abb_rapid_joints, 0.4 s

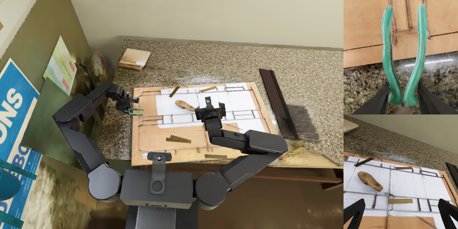R joints -90 55 83 -138 -36 -65 82, 423 -225 293, 93 -1 -38, 10 -95 28, 100. L joints 96 -43 -102 69 84 -64 -64, 495 243 109, 0 -21 -98, -100 2 0, 39. Camera -184 -46 1088, 56 1 -83, 5 -100 2
T_ROB_R: MoveAbsJ [-90.2,54.9,82.6,-138.3,-35.8,-65.1,82.1], vmax, fine, tool0;
T_ROB_R: g_MoveTo 99.6;
T_ROB_L: MoveAbsJ [95.6,-42.9,-101.6,69.5,84.2,-64.5,-64.3], vmax, fine, tool0;
T_ROB_L: g_MoveTo 38.7;

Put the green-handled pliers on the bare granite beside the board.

T_ROB_R: g_MoveTo 99.3;
T_ROB_L: MoveAbsJ [92.7,-44.2,-98.6,60.2,77.5,-73.5,-59.9], vmax, fine, tool0;
T_ROB_L: g_MoveTo 0.0;
